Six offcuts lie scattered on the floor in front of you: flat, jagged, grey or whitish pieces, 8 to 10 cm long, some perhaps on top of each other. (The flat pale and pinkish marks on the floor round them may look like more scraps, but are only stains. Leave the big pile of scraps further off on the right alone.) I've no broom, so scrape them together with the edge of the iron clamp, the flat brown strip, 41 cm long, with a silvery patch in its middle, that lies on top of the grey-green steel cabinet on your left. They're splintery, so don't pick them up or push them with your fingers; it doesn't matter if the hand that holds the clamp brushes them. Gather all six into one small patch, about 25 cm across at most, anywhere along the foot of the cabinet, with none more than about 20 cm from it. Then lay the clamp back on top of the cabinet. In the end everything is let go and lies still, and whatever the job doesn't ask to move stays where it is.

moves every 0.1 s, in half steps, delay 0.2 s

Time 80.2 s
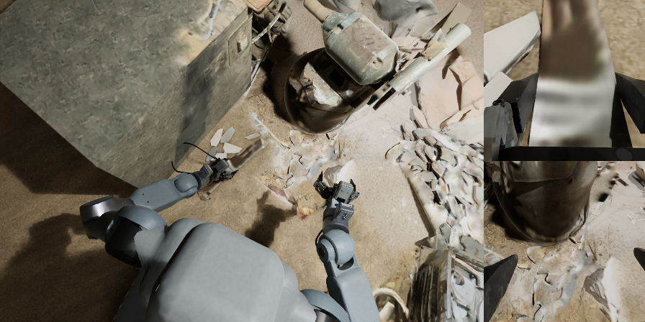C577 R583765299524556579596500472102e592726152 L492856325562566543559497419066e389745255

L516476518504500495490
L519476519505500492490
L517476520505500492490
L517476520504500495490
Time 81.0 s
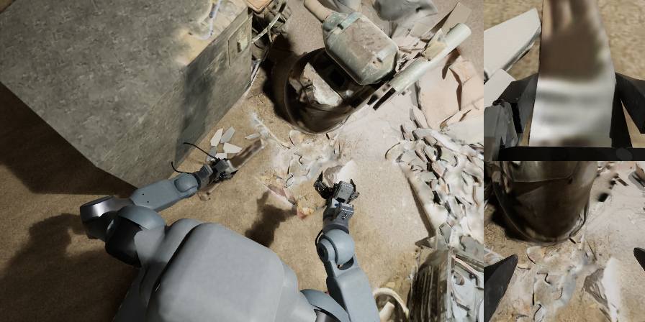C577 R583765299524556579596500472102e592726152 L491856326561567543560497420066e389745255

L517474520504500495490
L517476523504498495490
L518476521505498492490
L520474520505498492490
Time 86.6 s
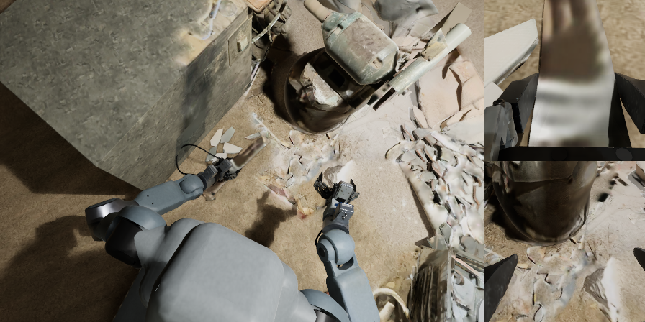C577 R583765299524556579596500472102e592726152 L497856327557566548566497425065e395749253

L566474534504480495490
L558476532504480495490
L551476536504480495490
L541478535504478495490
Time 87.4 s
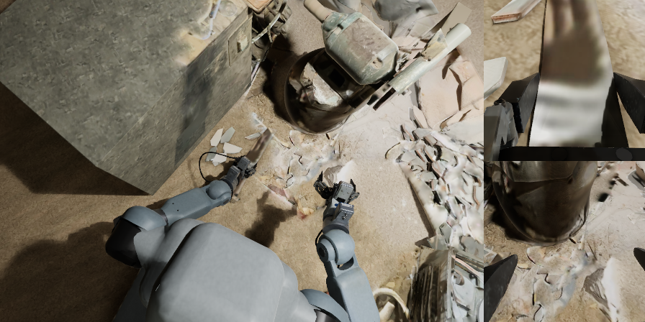C577 R583765299524556579596500472102e592726152 L513855333540566563585497448065e414759246

L515476531504478495490
L511478529506478494490
L507478526506478494490e523506507
L502478525504478495490e518504510
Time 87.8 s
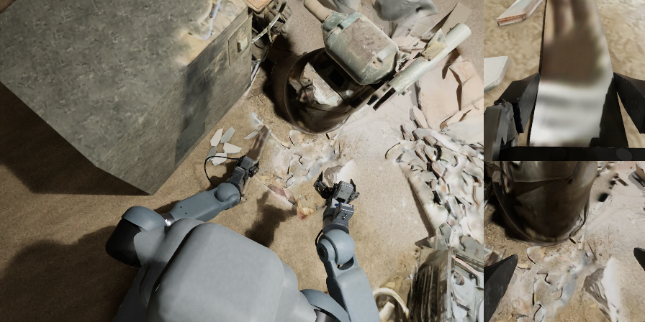C577 R583765299524556579596500472102e592726152 L513855334532566568591498459065e419760243

L505478523504482495490
L504478521504480495490
L501478521504480495490
L496478519504478495490e515504512
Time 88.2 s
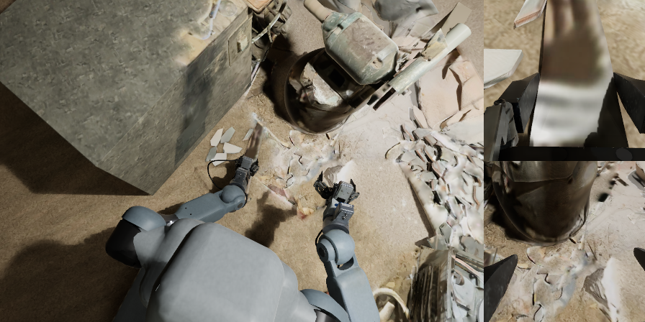C577 R583765299524556579596500472102e592726152 L511855335522567571596498473065e423761243

L492482517505478497490e510502520
L496480519506482498490
L498478520505482497490
L497480518506480494490
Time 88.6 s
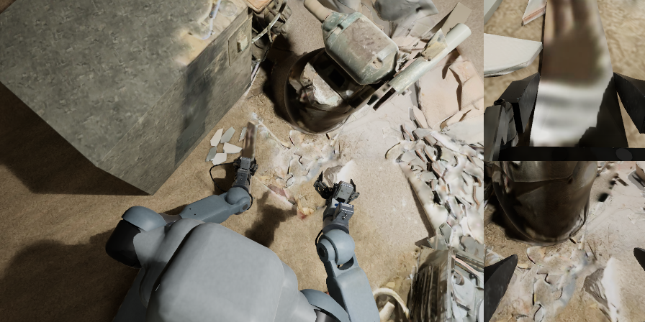C577 R583765299524556579596500472102e592726152 L506855335510567574599498488065e427762243

L491480520506478494490e513502520
L492482517505482497490e505502530
L500480519506488498490
L517472520505496497490
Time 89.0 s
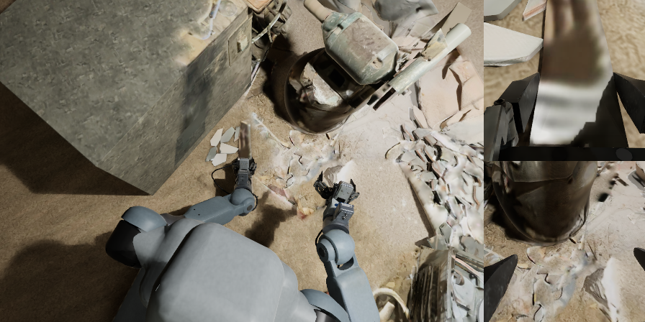C577 R583765299524556579596500472102e592726152 L502855335501567575600498501065e430763243

L530464517
L539452520504504495490e495498537
L546444523506506494490e490498544
L541448524508506495490
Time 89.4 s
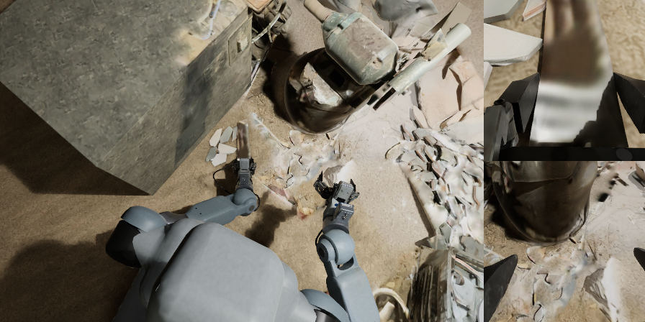C577 R583765299524556579596500472102e592726152 L504853334499568574600499503065e430763246

L532458520506502494490
L520472516505502497490
L515476516505500497490e498498520
L515476519507500496490e498498520
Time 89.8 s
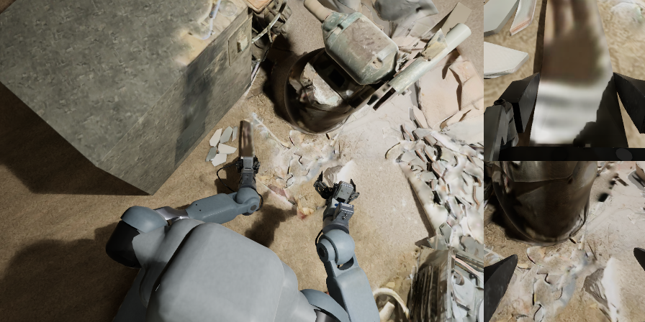C577 R583765299524556579596500472102e592726152 L507849335501567574600498500065e428762250

L516474521506500494490
L517476520506500494490
L515478519505500497490
L515478519505500497490
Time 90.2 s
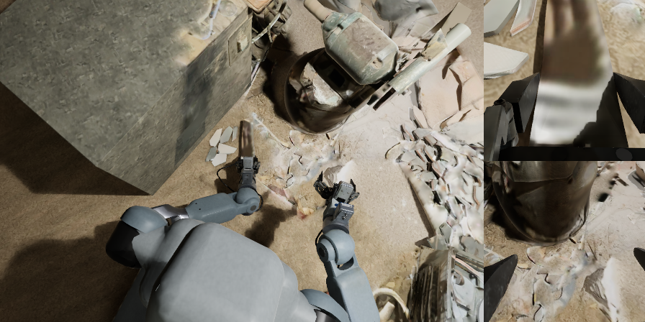C577 R583765299524556579596500472102e592726152 L507849335502567575600498500065e428762252

L515478516505500497490
L515478516504500495490
L515478516504500495490
L525484520507500496490
L535488521508500497490
L535496521508500497490
L529500519507500496490e524500530
L517496520505500497490e510498534
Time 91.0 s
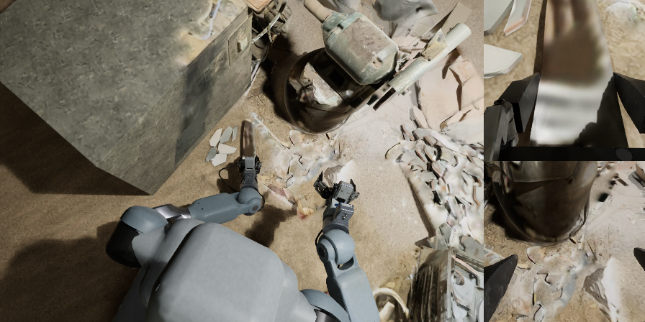C577 R583765299524556579596500472102e592726152 L510850336502566575600498500065e430763253

L513492520506500498490
L513490520507500496490
L512492516505500497490
L510492512e504498526
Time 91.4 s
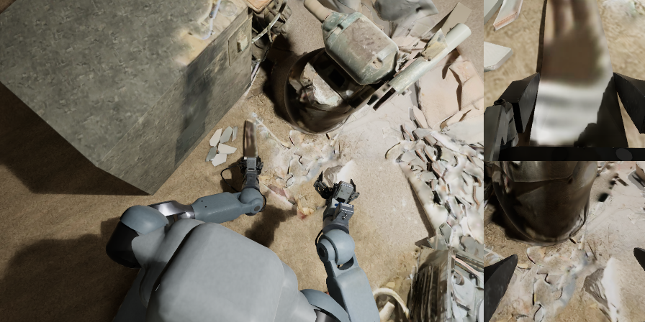C577 R583765299524556579596500472102e592726152 L511854336501565576600498500065e432762257

L509490511503500498490e502496529
L511488514
L509490511502500499490
L505494508
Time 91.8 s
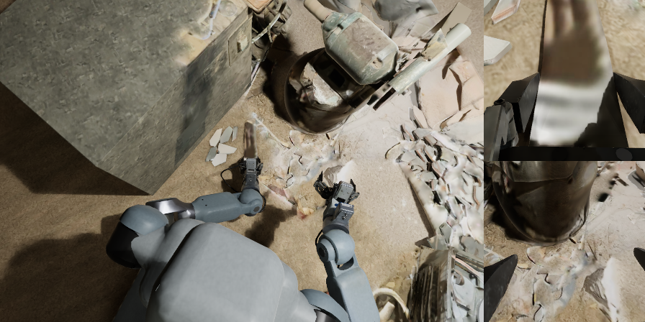C577 R583765299524556579596500472102e592726152 L511855335501566576600498500065e432762258

L506492510
L508490512e504498517
L508490512502500499523e504498517
L508490512502500499523
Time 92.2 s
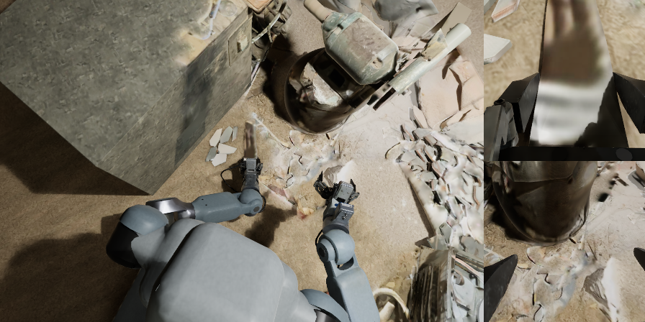C577 R583765299524556579596500472102e592726152 L510855335501566575600498500065e432762259

L508490512503500498520
L503496505502500499507
L501500502
hold
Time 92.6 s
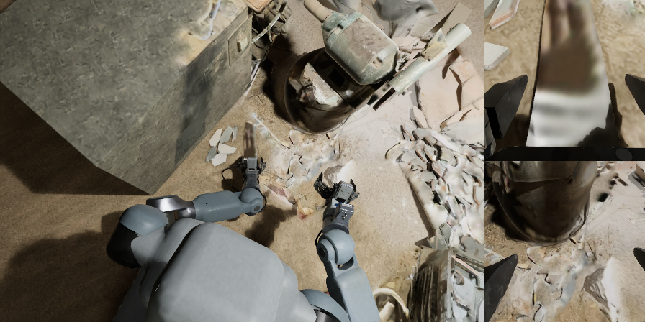C577 R583765299524556579596500472102e592726152 L511854337502565576600498500086e432762260

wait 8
L498500497501500502494
L496502490502502503494
L497508488500502504493
L496512486
L496512490e500498514
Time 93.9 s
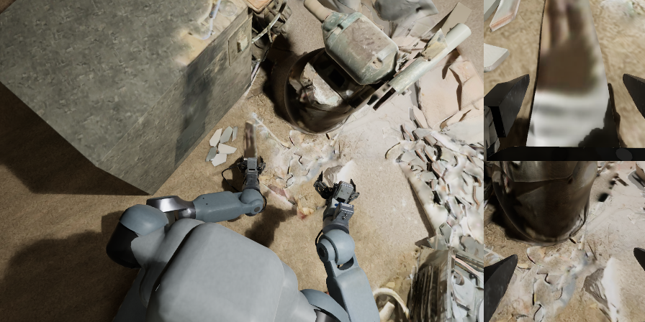C577 R583765299524556579596500472102e592726152 L511854336501564577600500499080e433762261

L496512493e497496518
L496506500
L494506499499502503500
L492508495
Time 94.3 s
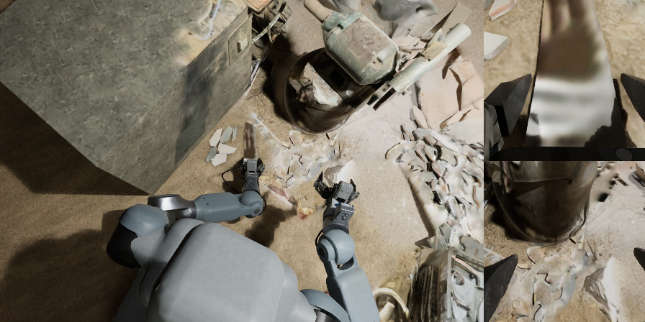C577 R583765299524556579596500472102e592726152 L511856334501564576600500499079e433762262

L492508495
L495506496
L495504496e498498511
L497502495498500501460e498498511
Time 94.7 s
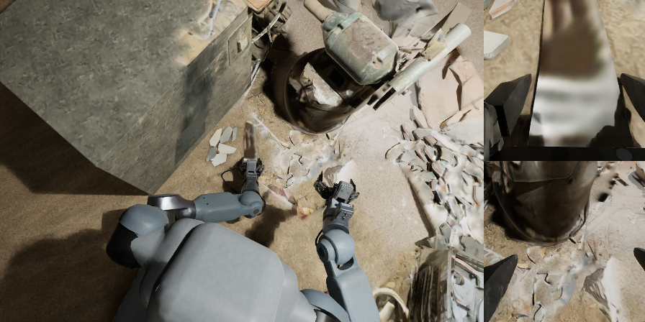C577 R583765299524556579596500472102e592726152 L510857334501565576600500498079e433761263

L497500499498500501460
L496502498498500501460
L496504498498500501460
L496504498501500502460
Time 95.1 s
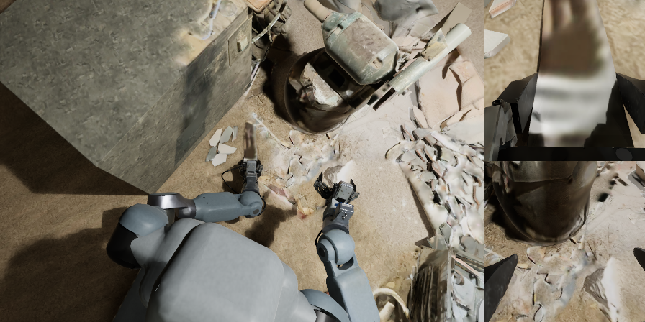C577 R583765299524556579596500472102e592726152 L510857334501565576600500498066e433761264

L496504498501500502460
L496504498
L496504498
L496504498
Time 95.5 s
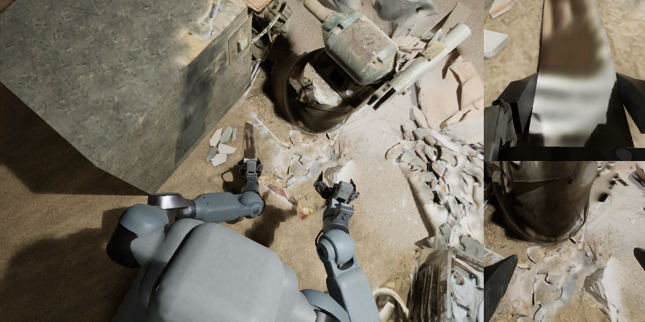C577 R583765299524556579596500472102e592726152 L510856334501564577600501498066e433761264

L496504498
L496504498
L496504498
L496504498
L496504498
L497500499
L498496501
L502490503500500500490
L503484505
L507478507502500496490
L511474510504500495490e493494519
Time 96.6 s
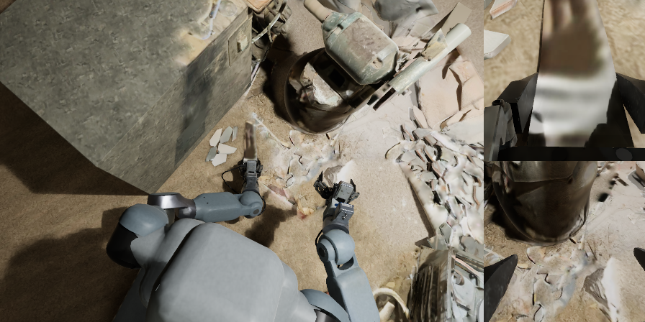C577 R583765299524556579596500472102e592726152 L510856334500565576600502498066e432761264

L518466513504500495490e495494522
L524460515506502494490
L520450513506502494490
L509444506504502495490
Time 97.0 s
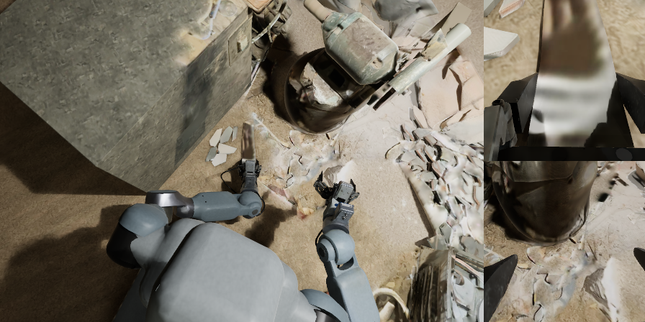C577 R583765299524556579596500472102e592726152 L509854334500565576600501499066e430760266

L499434498500500493490
L492426491498500489490
L483412485497500488490
L475400480497502488490
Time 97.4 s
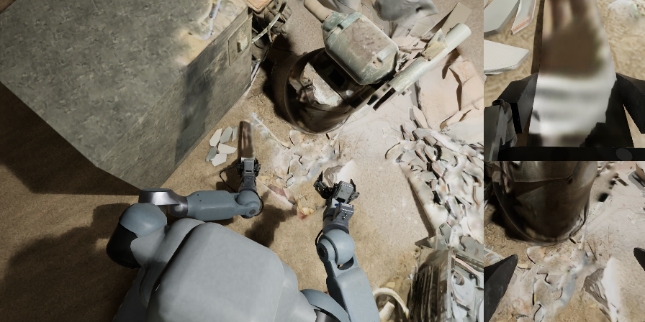C577 R583765299524556579596500472102e592726152 L506846332501567575600500498066e422758267

L469390477496502486490e409472477
L465386475496502483490e407468469
L459382476498502482490
L457382480499504484490
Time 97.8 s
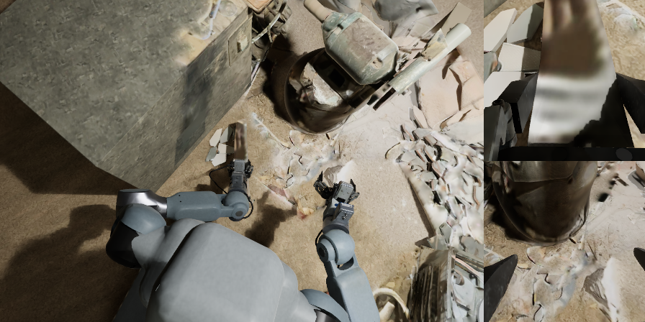C577 R583765299524556579596500472102e592726152 L495827325507571571600493497066e403751265

L458380482500506486490
L459380484500506486490e411436476
L458380486505508485490e412426473
L456378490508508486490
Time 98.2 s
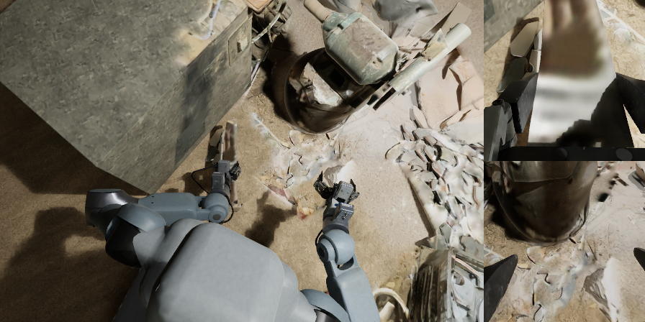C577 R583765299524556579596500472102e592726152 L485811320513572568599487494066e386739264

L457374499510512486490
L465372505515516486490
L480374517519520485490
L492380524520524487490
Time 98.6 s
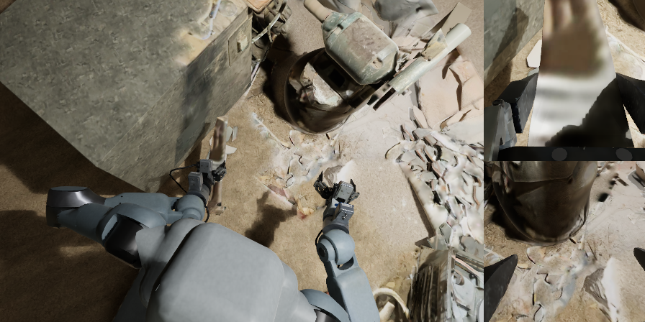C577 R583765299524556579596500472102e592726152 L473789318525567570597481484066e369714268

L511382540526526488490e475356561
L526384548527528487490e495364563
L544384557526528486490
L554386565526528488490
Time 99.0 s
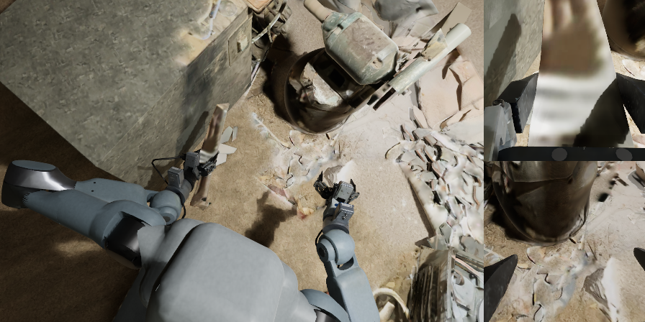C577 R583765299524556579596500472102e592726152 L472770325541555573591479464066e364686279

L562386567521526489490
L566382570520522487490
L564378566517518489490
L561376566516516492490
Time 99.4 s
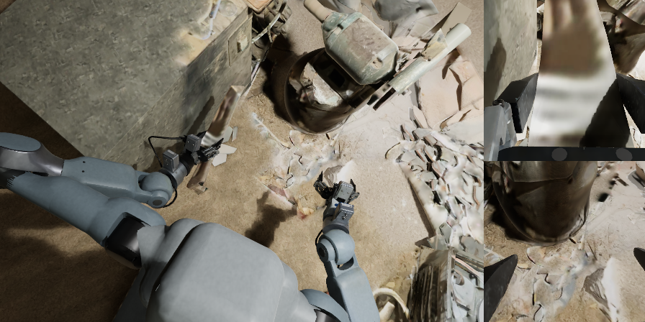C577 R583765299524556579596500472102e592726152 L480756336553547570584479450066e366668286

L554374565513510494490
L553372564510508494490
L542368566508502497490
L534364568506498498490
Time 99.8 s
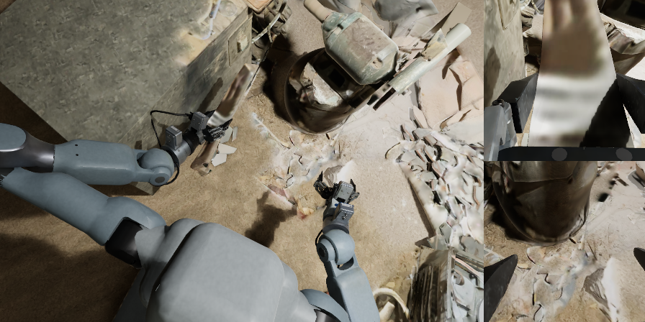C577 R583765299524556579596500472102e592726152 L487739348558545568581479445066e368655286

L520360573507490500490
L511360576507486500490
L496366576504478502490
L484370579502472503490
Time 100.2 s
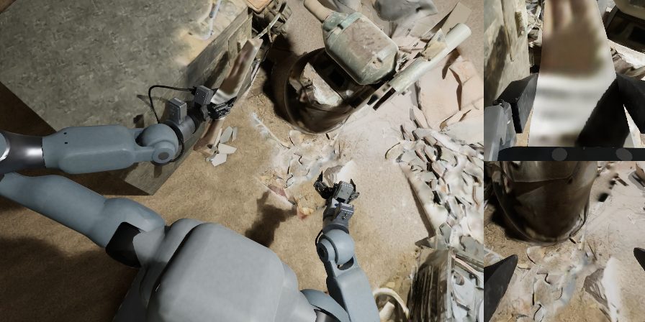C577 R583765299524556579596500472102e592726152 L489720359551550570585479452066e370648284

L472386579503470505490
L466398576503468505490
L460420571500466504490
L461430565502468503490e534462516
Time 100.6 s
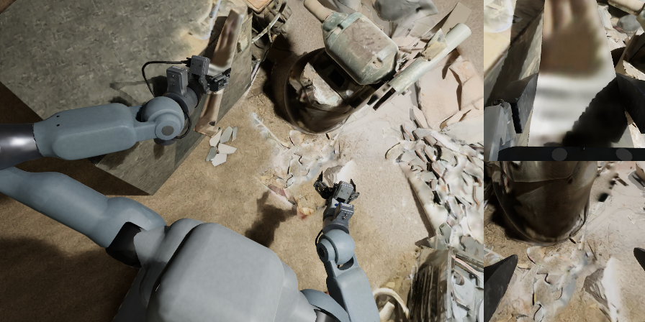C577 R583765299524556579596500472102e592726152 L480703373528558576596483477066e376638286

L476444548504478502490e518490517
L474454548503478501490
L463458550501472502490
L468458547504478502490
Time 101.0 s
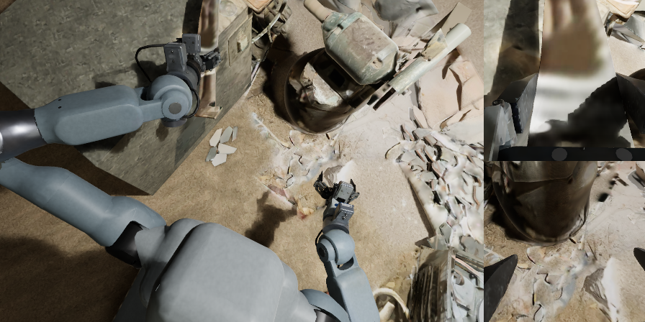C577 R583765299524556579596500472102e592726152 L474699380514561578599486493066e381632289

L470464545504478502490e516504525
L459476547500472504490e520510535
L469480541503478501490
L472480542504480502490
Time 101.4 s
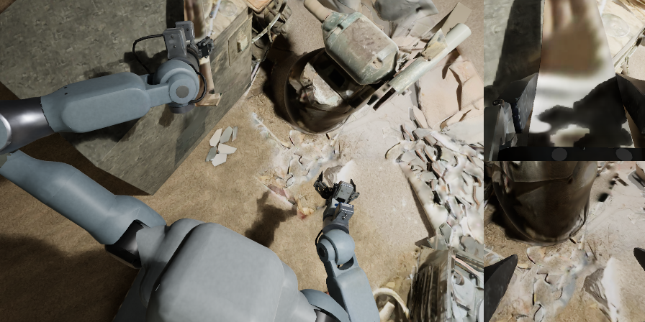C577 R583765299524556579596500472102e592726152 L463698387495564576599491514066e386629293

L460484545502474503490
L461484544502478503490e519506526
L463490543502478503490e517514530
L461498546500476504490
